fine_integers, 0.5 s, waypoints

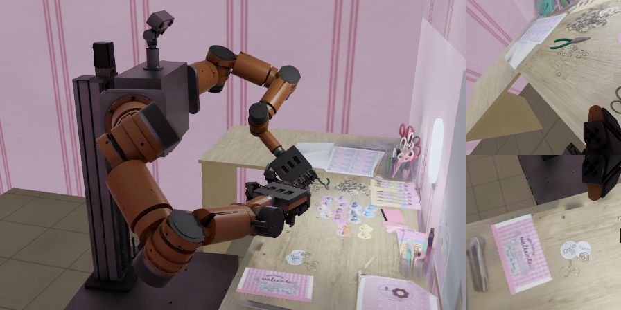R 489 -218 115, -16 15 -98, -89 -44 8, 51, tips -96 -73 150, -104 -125 153, -80 -143 151, -37 -90 44, -19 -109 35. L 536 211 19, 3 57 -82, 97 -22 -12, 50, tips -96 74 149, -102 119 139, -80 144 150, -37 91 42, -18 109 34. Base. Camera 583 -1639 856, -15 93 -34, 99 16 0
48893,-21764,11518,-26141,16416,3384,5064,-9617,-7310,14963,-10387,-12537,15290,-7954,-14309,15074,-3672,-9007,4355,-1899,-10893,3461,53562,21095,1875,-20838,-15969,-5439,5022,-9594,7364,14942,-10204,11887,13915,-7972,14382,14992,-3727,9056,4164,-1829,10891,3437,0,0,0

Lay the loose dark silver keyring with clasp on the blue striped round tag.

48885,-21765,11534,-26142,16431,3409,4957,-9579,-7257,15008,-10395,-12550,15300,-7891,-14225,15068,-3696,-9027,4324,-1926,-10917,3424,53169,20723,1865,-20845,-15960,-5442,4990,-9571,7398,14908,-10241,11956,13982,-8024,14453,15000,-3718,9074,4237,-1836,10916,3467,2,1,2
